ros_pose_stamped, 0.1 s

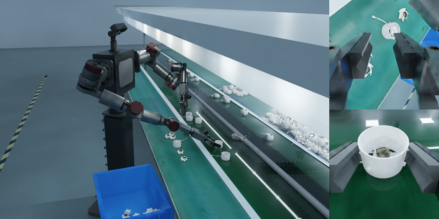R 681 -29 15, 79 38 -48, 44 -90 1, 50. L 425 36 172, 17 -63 -76, -13 -78 61, 25. Camera 934 -1742 871, -32 88 -34, 94 34 0
right_pose: {position: {x: 0.6813, y: -0.0294, z: 0.0148}, orientation: {x: -0.838, y: -0.197, z: -0.498, w: 0.111}}
right_gripper: {position: 0.0504}
left_pose: {position: {x: 0.4253, y: 0.0357, z: 0.1718}, orientation: {x: 0.937, y: -0.034, z: 0.102, w: 0.331}}
left_gripper: {position: 0.0253}

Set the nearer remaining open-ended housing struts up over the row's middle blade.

right_pose: {position: {x: 0.6812, y: -0.0289, z: 0.0171}, orientation: {x: -0.838, y: -0.197, z: -0.497, w: 0.110}}
right_gripper: {position: 0.0414}
left_pose: {position: {x: 0.4254, y: 0.0358, z: 0.1716}, orientation: {x: 0.937, y: -0.034, z: 0.102, w: 0.331}}
left_gripper: {position: 0.0257}
